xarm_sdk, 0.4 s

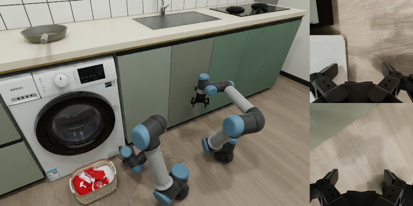R 324 -247 319, -1 -1 -100, -64 -76 1, 85. L 449 440 54, 55 -11 -83, -82 14 -56, 85. Camera -492 804 1295, 65 -47 -59, -59 -81 0
right.set_servo_cartesian([324.2, -246.8, 318.9, 179.2, -0.2, -40.1])
right.set_gripper_position(850)
left.set_servo_cartesian([449.2, 439.9, 54.1, -145.7, -1.0, -100.2])
left.set_gripper_position(850)

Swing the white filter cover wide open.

right.set_servo_cartesian([324.1, -246.7, 318.8, 179.2, -0.1, -40.1])
left.set_servo_cartesian([430.4, 448.3, 54.0, -157.0, -0.3, -99.4])
left.set_gripper_position(849)
